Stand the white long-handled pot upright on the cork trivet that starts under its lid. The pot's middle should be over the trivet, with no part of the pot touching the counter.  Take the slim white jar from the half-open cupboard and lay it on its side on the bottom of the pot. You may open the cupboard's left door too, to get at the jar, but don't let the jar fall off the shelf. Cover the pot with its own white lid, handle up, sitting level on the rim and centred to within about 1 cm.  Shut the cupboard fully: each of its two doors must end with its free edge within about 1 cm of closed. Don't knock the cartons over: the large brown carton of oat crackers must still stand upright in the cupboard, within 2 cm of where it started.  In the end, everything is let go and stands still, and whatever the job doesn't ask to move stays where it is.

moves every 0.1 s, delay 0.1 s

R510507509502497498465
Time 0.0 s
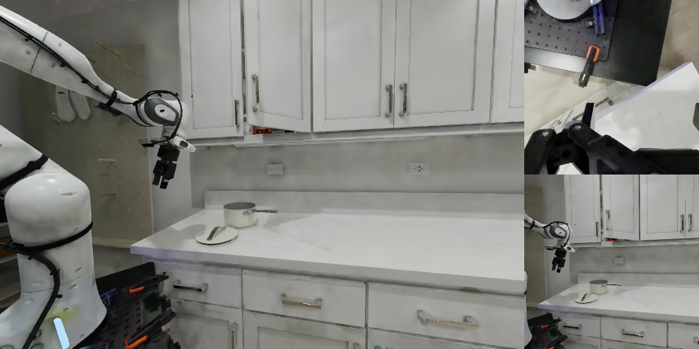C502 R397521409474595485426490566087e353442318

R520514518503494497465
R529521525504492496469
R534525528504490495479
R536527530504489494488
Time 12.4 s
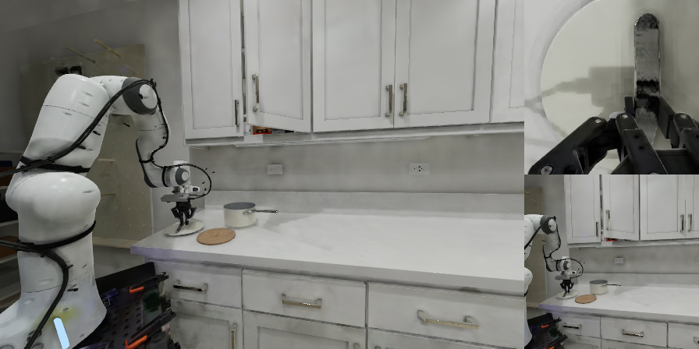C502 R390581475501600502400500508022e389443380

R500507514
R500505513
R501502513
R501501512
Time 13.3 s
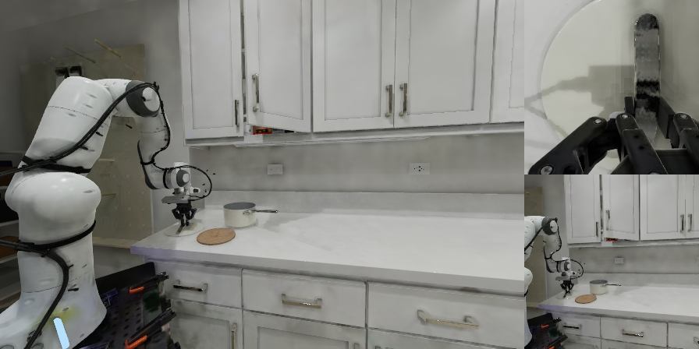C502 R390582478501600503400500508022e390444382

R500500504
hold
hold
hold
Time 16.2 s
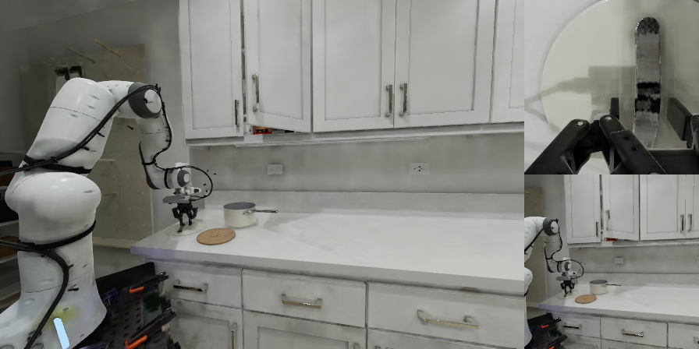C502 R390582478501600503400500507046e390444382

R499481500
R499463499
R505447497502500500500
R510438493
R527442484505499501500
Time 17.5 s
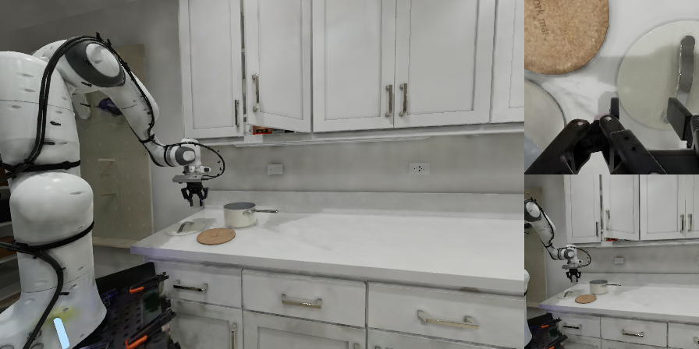C502 R412552467500599513400500501046e381434356

R528483486506500500500
R529483486506500500500
R529482486507499500500
R534480484507499501500
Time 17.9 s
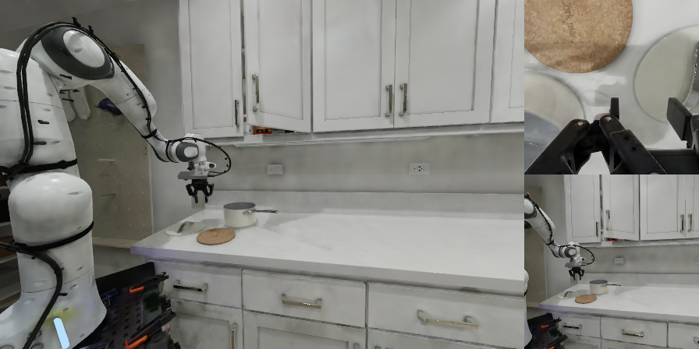C502 R421546463500598519400500500046e379434351

R528484487506499500500
R530484488506499500500
R532484489506499501500
R538483489506499501500
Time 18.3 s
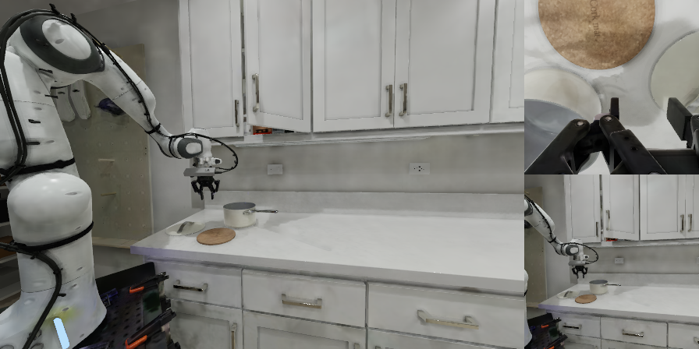C502 R430541460500597524400500498046e378433347

R544484493506498501500
R548485499505498501500
R548486506505498501500
R549491515504498501500
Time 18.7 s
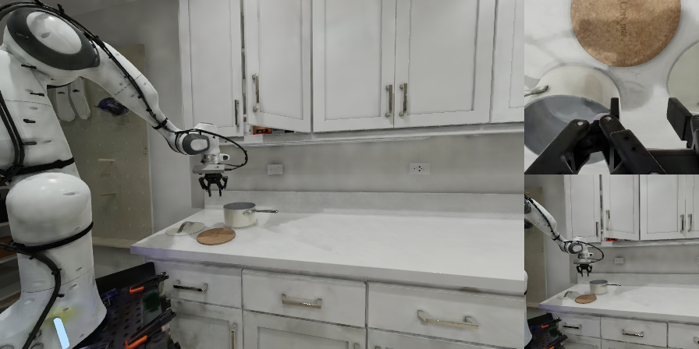C502 R443536457500596529400501496046e380433346

R550498523504498502500
R551503528503497502500
R550508534502497502500
R549512538501498502500
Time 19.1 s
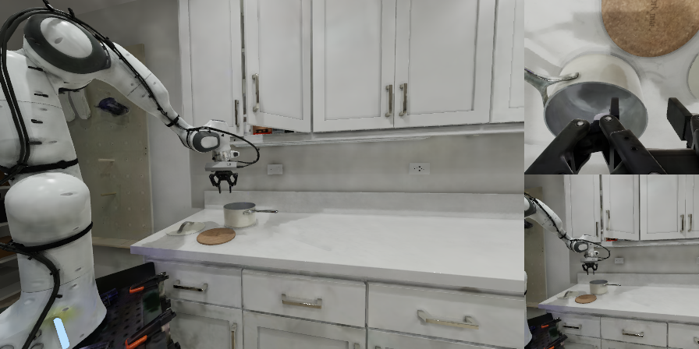C502 R455534461499595532400501493046e385434352

R548514541501498502500
R547516543
R546517544501498502500
R546517544
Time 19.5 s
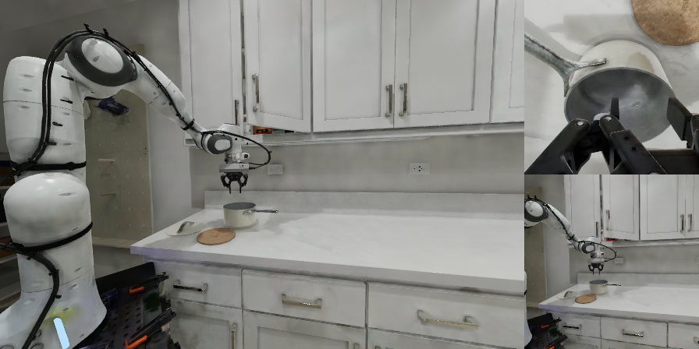C502 R466536470498595532400501490046e394437362

R535514534
R536515534500499501500
R537515535
R539515536500499501500
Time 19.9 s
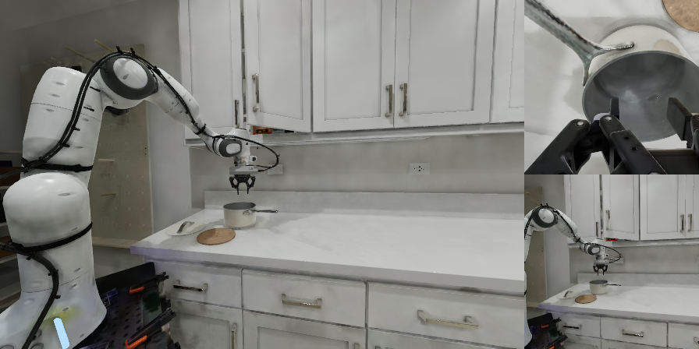C502 R474539479497595532401501489046e402442370

R535515530
R533516527
R530515524500499500500
R528513522
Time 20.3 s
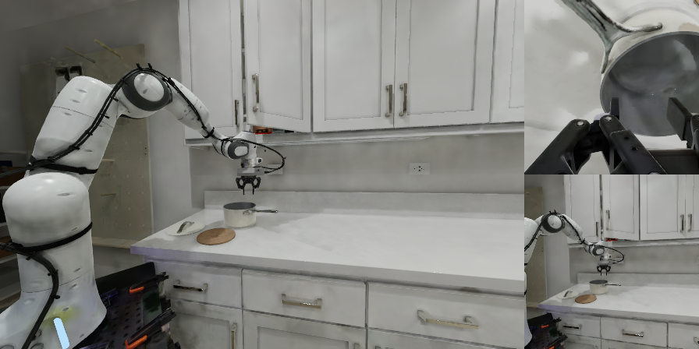C502 R481541486496595532401500488046e408447377

R526512520
R524512517
R521511514499499500500
R519511512
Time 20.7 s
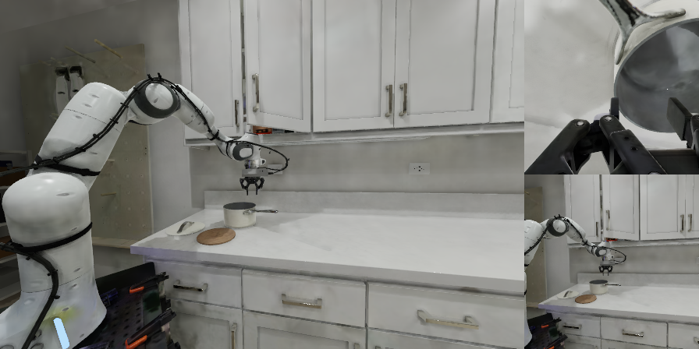C502 R485542490495594532401500487046e412451381

R519511511
R518511511
R518511510
R516511508
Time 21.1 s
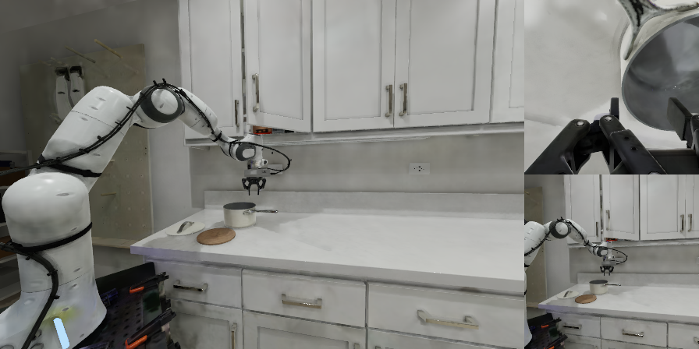C502 R487543493495595532401499486046e414453383

R514510506
R512509504
R510509503
R510509502
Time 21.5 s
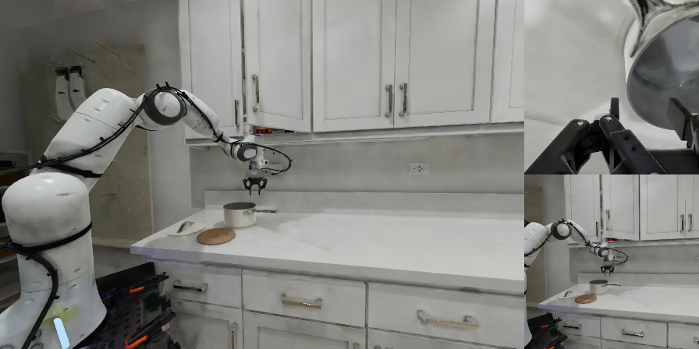C502 R488543494495595532401499486046e415455384

R509509502
R508508502
R506506502
R503503502
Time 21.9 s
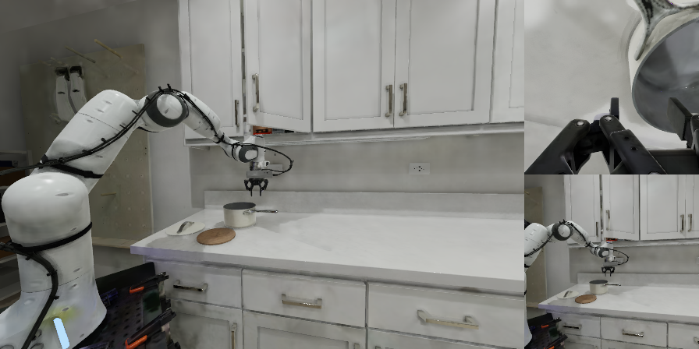C502 R490545494495595532401500486046e416456385

hold
hold
R499498499
R498498499
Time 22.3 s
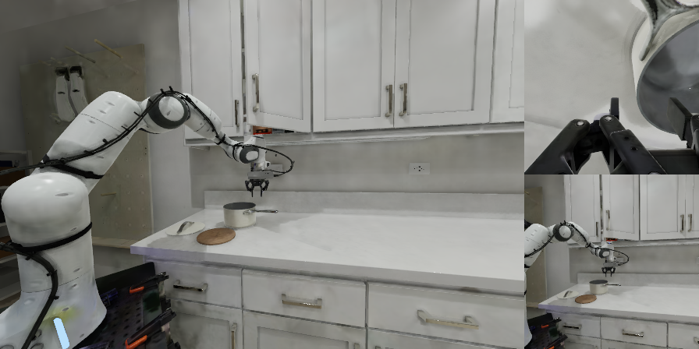C502 R491545494495595532401500486046e417457385

R498499499
R498499499
R498499499
R498499499
R498499499
R498499499
R498499499
R498499499
R498499499
R498499499
R499499499
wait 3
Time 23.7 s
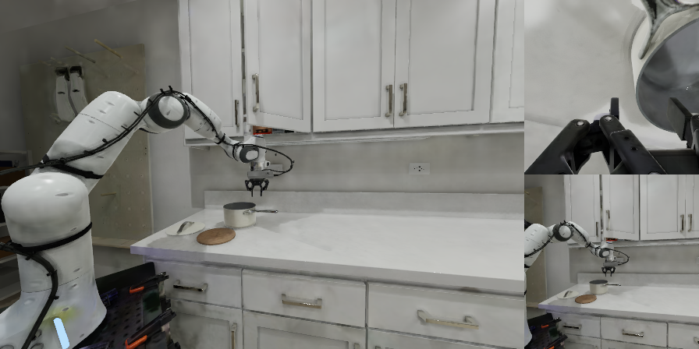C502 R490545494495595532401500487046e417457385

hold
R498515503
R497529507
R498533510
R501538515
R504537517
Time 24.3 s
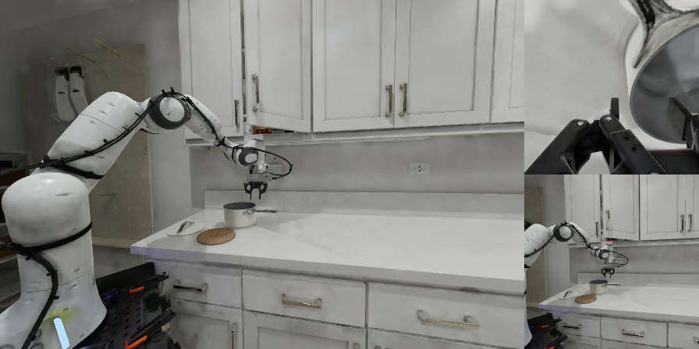C502 R488552494494595530401498486046e417458386

R506529516
R507526515
R508522515502500498500
R508520515502500498500
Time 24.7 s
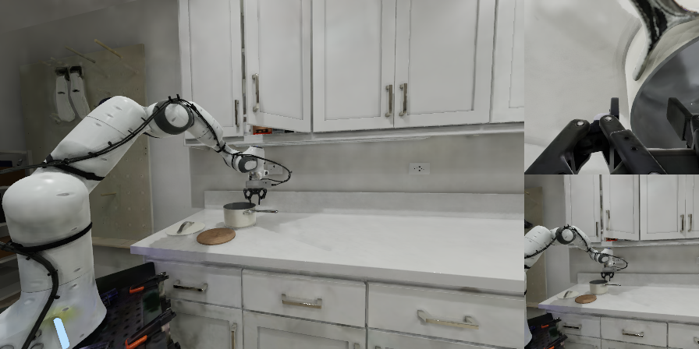C502 R487559496494595530401498486046e418460389

R508516515502500498500
R509515515502500497500
R509513515502500497500
R509513515502500498500
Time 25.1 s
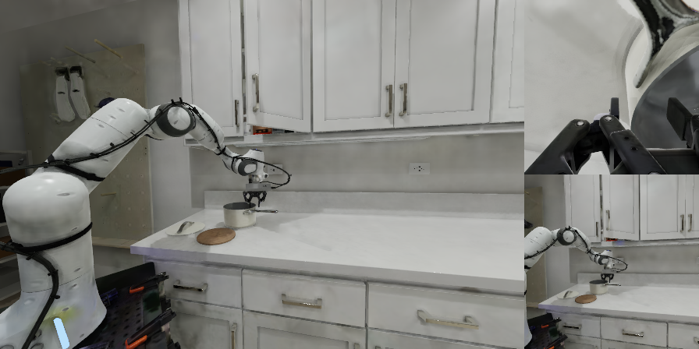C502 R487563497494595529401498486046e419462390

R510514515502500498500
R510514515502501498500
R510515515503501498500
R510512514503501498500
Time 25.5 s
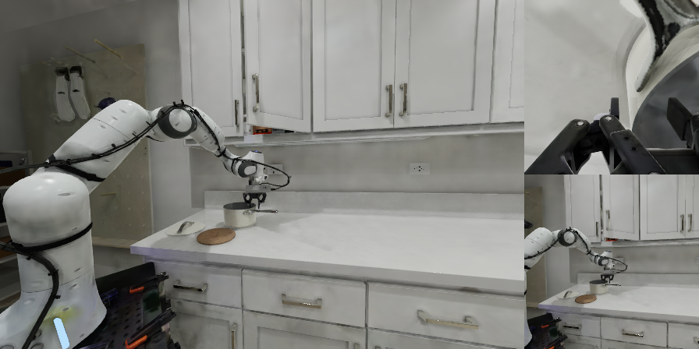C502 R487565498494595529401498486046e419463391

R510509513502500498500
R510506512
R510505512
R509505512
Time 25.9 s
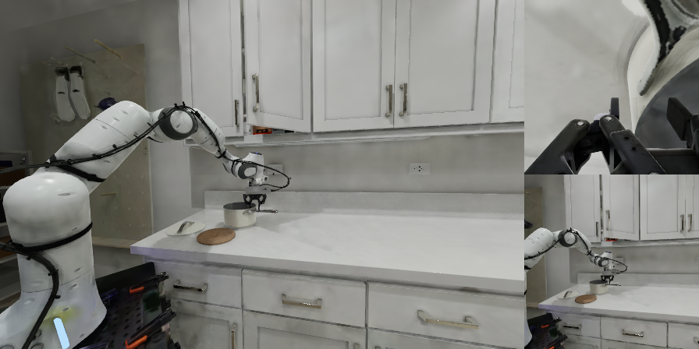C502 R487566498494595530401498486046e420464392

R509505511
R508505510
R506504507
R504503504
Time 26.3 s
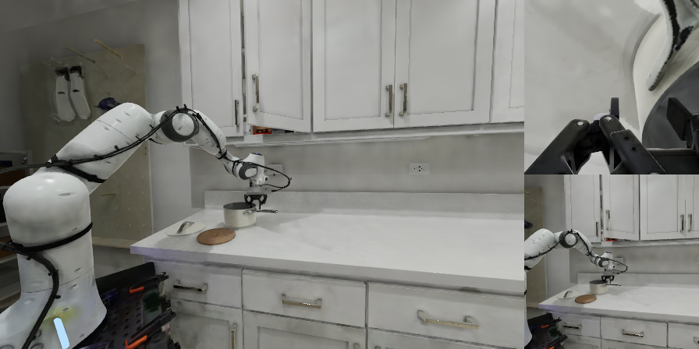C502 R488568501495595531401500486046e421466393

R502500502
hold
R499498499
R499499498
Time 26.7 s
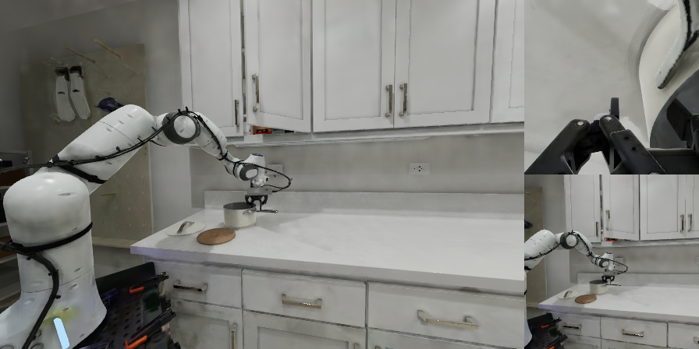C502 R489568502496595531401500486046e421467393

R498499498
R499499498
R499499497
R499499497
R499499497
R499499497
R499499497
R499499497
R499500497
R499500497
R499499498
R498499498
R498499498
R499499499
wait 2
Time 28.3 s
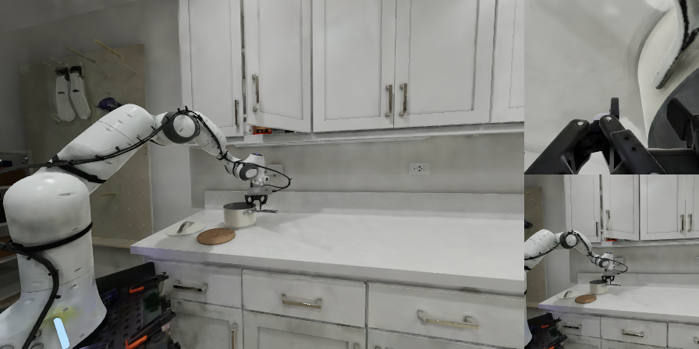C502 R489568501496595531401500486046e421467393

hold
hold
R500501500500500500460
R500501500500500500460
R500500500500500500460
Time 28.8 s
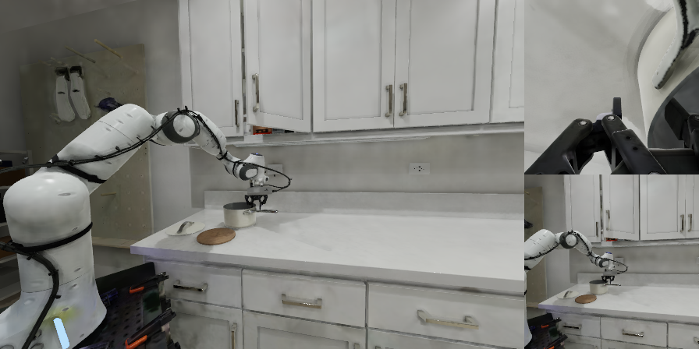C502 R489568501496595531401500486032e421466393

R500500500501500500468
R500500500501500500477
R500500500501501500487
hold
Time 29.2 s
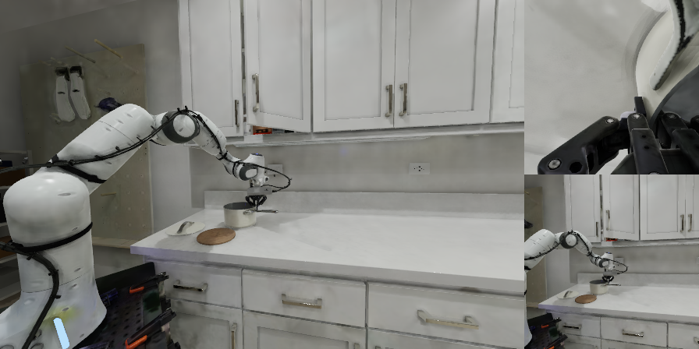C502 R489568501496595531401500486004e421466393

hold
hold
hold
hold
hold
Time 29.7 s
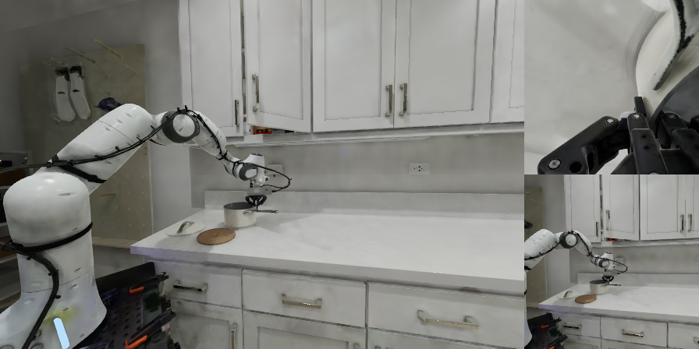C502 R489568501496595531401500486004e421466393

hold
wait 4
R500487502500500502496
R500474502
R499461500499500504496
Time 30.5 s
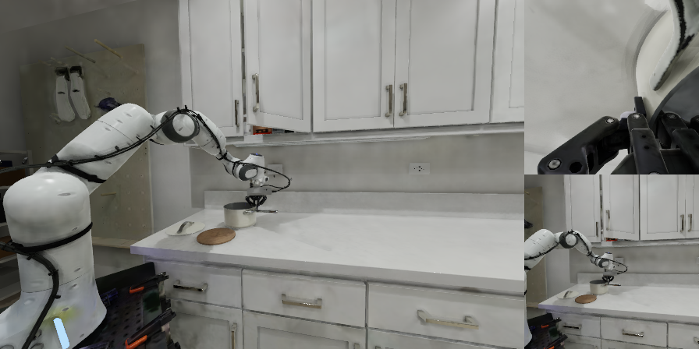C502 R489568501496595531401500487004e421465392

R498450498499501505496
R493451485499504505496
R487455473500508505496
R484464471499509505496
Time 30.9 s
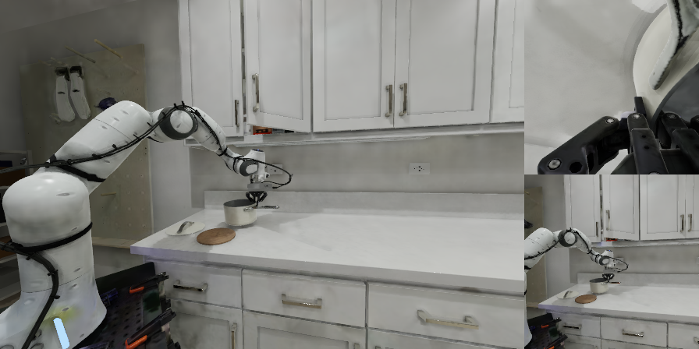C502 R489560498495595532401499488004e419462390

R478472463499510504496
R475477459500512503496
R476480461501512502496
R475480457501513502496
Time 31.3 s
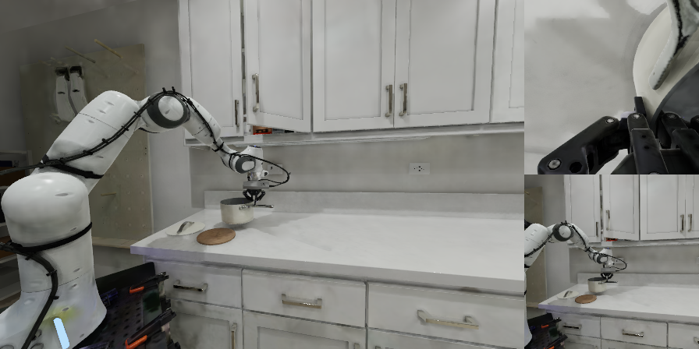C502 R485559488496595531400496497004e415454383

R475479455501513502496
R477478459501513501496
R477477458501513501496
R477476458502514501496
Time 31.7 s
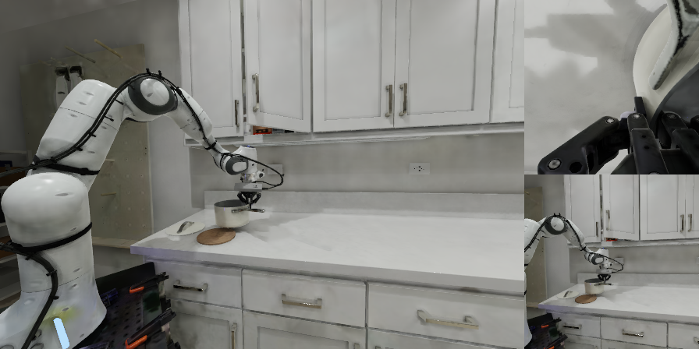C502 R480560475499595530400496508004e408447376

R479476463502513501496
R478476462502513501496
R478476461502513501496
R480476465502513501496
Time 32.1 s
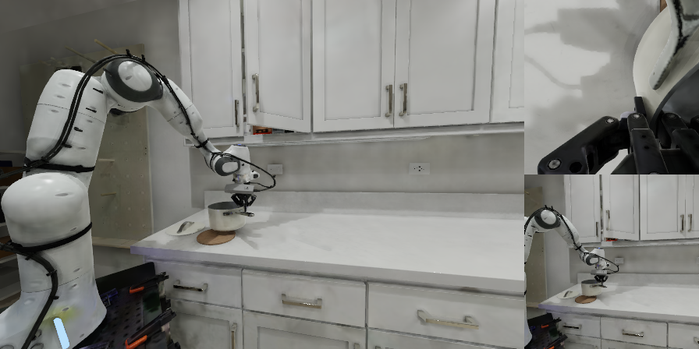C502 R474560462502595530402496519004e402441368

R480476464503513501496
R480476463503513500496
R483476467503512500496
R484480469503512500496
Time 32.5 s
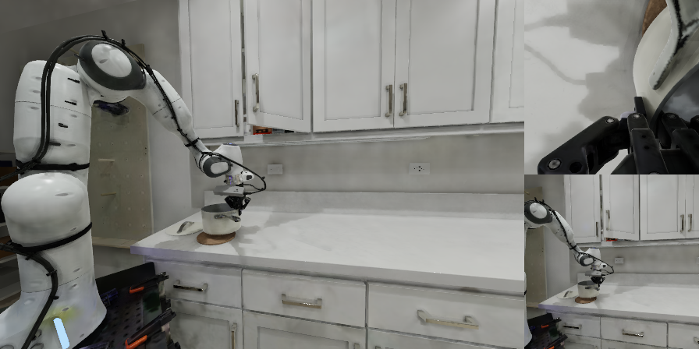C502 R469560449505596529405496530004e396437361

R486483474503511500496
R490484480503510500496
R494488490503507499496
R499490499503505499496
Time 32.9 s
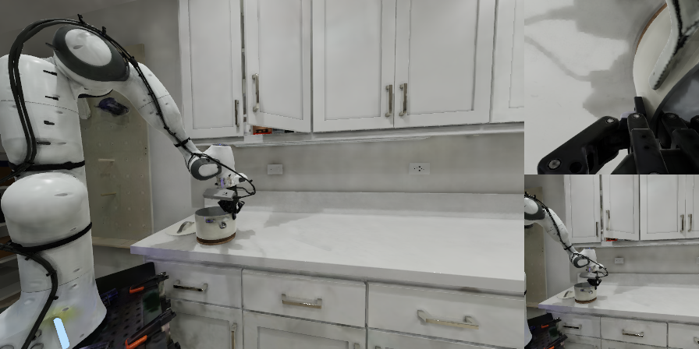C502 R464563440507596528407496537004e391435355

R503490506503504499496
R504489511503503500496
R506489514503502500496
R506491515503502499496
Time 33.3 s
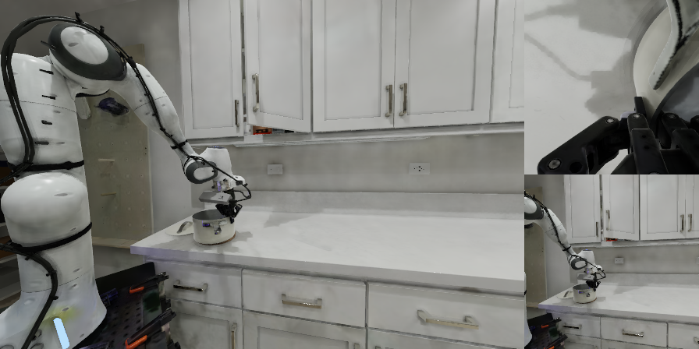C502 R463565437508596528408497539004e390435355

R506492516503501499496
R506495516503501499496
R506497517
R506497517
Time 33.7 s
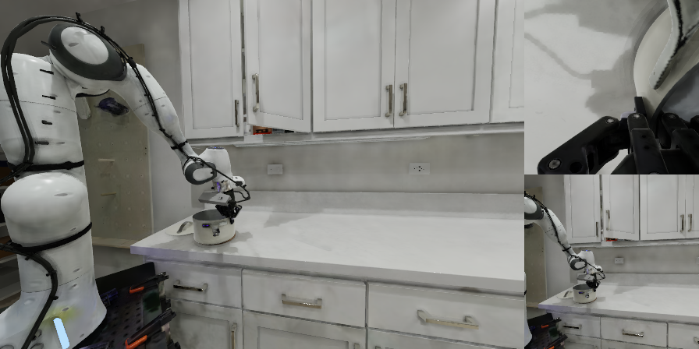C502 R463566437509595529409496541004e390435355

R506497517
R506497517
R506497517
R506497517
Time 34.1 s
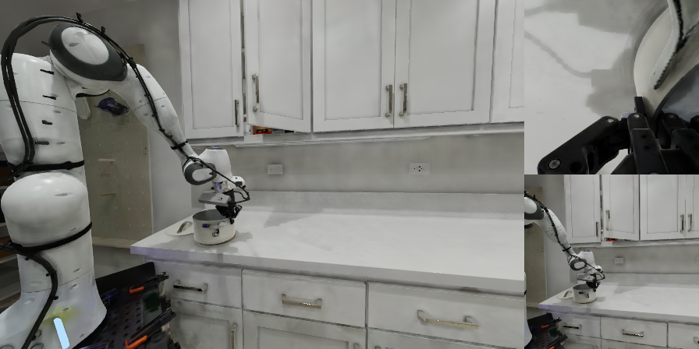C502 R463566437509595529409496541004e391435355

R506497517
R506497516
R505497513
R504497509
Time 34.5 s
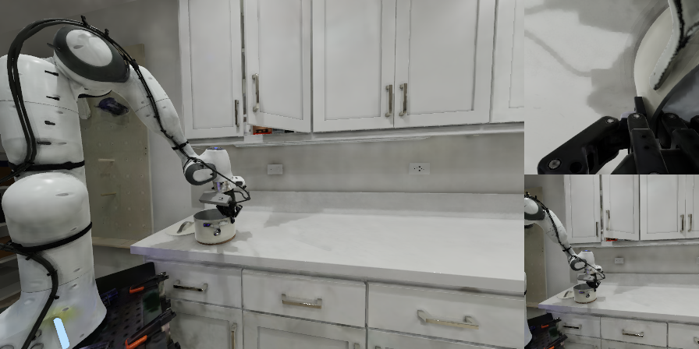C502 R464566440510595530409497540004e391435356

R503497504
R501497500
R500497498
R499497497
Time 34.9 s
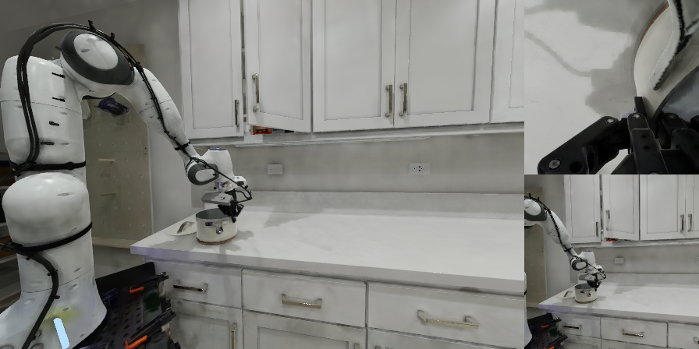C502 R465566442510595531408497540004e392436358

R499497497
R499497497500500500534
R499497497500500500534
R499498497500500500532
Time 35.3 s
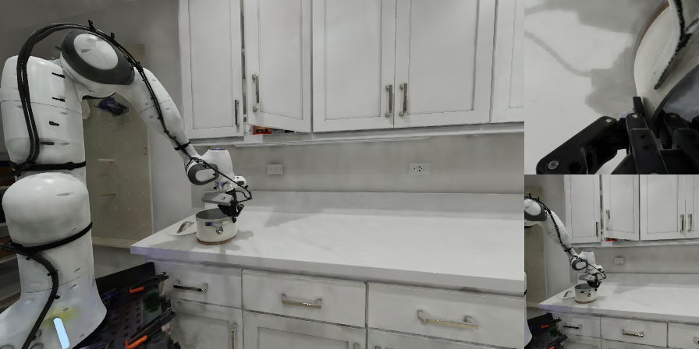C502 R466564443511594531408497540016e392436357

R496503494499500501523
R495506493498500501513
R495507492498500501505
R496506493
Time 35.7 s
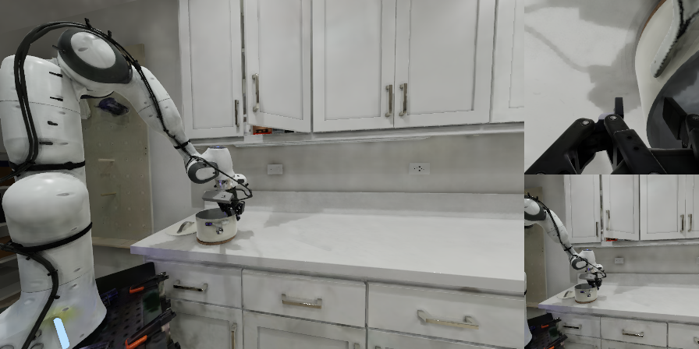C502 R465564442511594532409497540038e392436357

R497504495
R499502497
hold
hold
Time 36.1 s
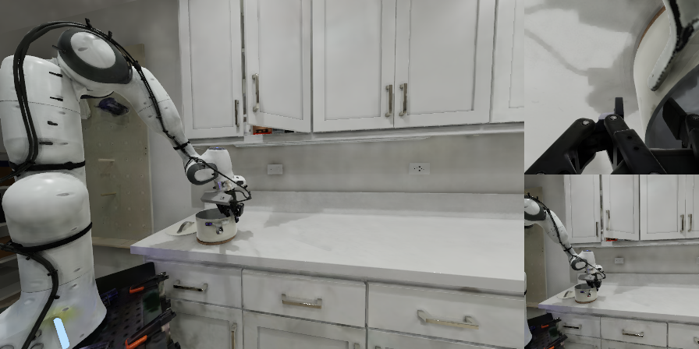C502 R465565441510595531409497540039e392436357

hold
hold
R498482495
R496464489
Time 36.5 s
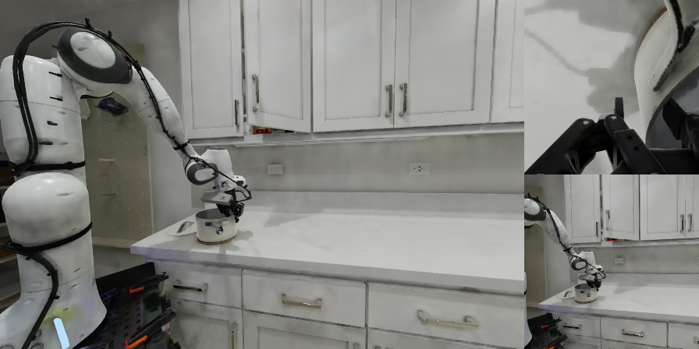C502 R465565441510595530408497540039e390435355

R494448485
R492438483
R489433493501501497500
R486432504502502494500
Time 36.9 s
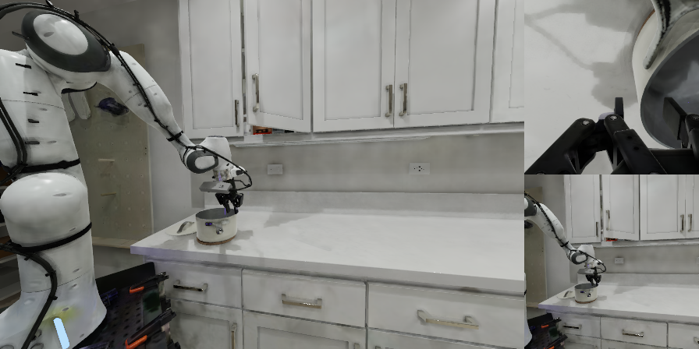C502 R464549438511595530409498540039e382434346

R483432518502504491500
R482433527502504489500
R484433532503504489500
R488432534503504489500
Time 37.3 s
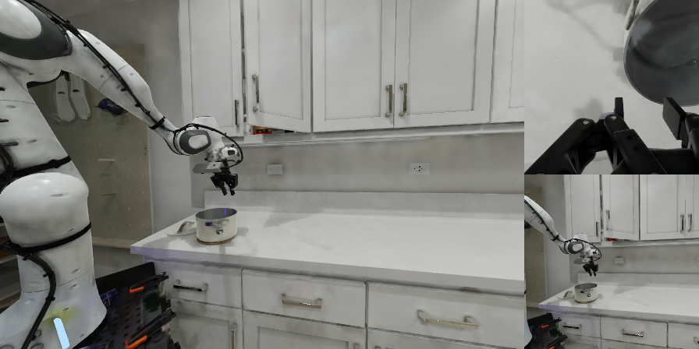C502 R459528443522592532410507544039e371434338

R492431533505504490500
R495430532507503491500
R496429531509501492500
R498429530510500492500
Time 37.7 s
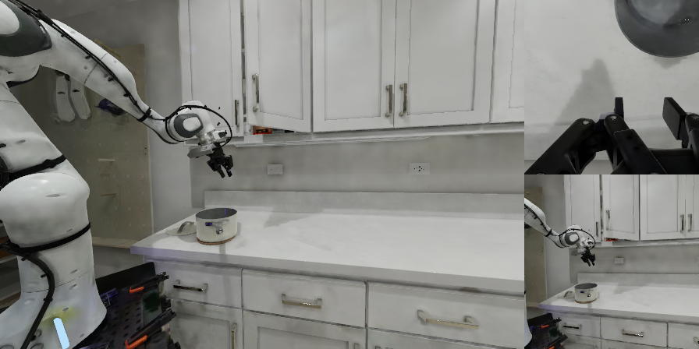C502 R457507452533587537413513547039e364435334

R499428528512499493500
R499427528514498494500
R500427527516497495500
R500426529519496496500
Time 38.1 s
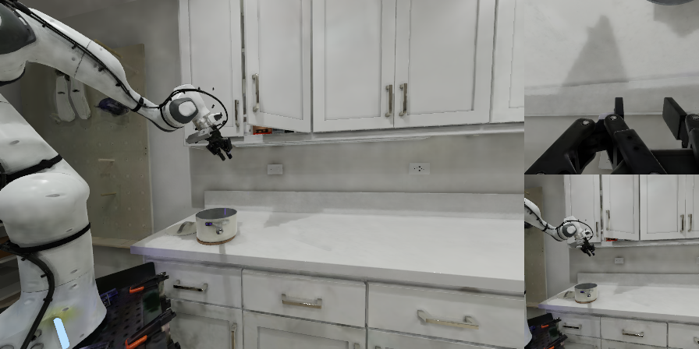C502 R457485457540578547414515549039e361436331

R500425530521494496500
R501425530522492496500
R502425530522491496500
R503425529522491495500
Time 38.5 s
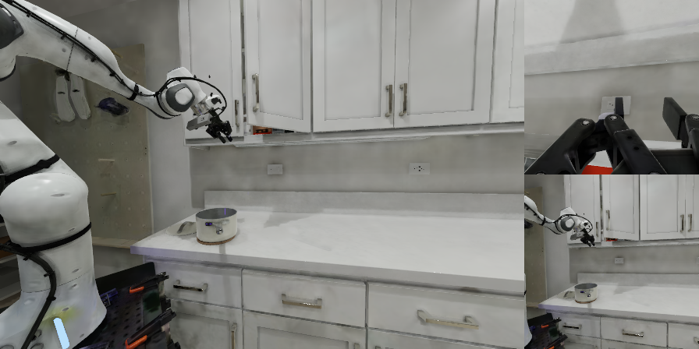C502 R457462463542565563413509549039e361437328

R504424530521492495500
R504424530521492495500
R505426533521492495500
R508428537521492495500
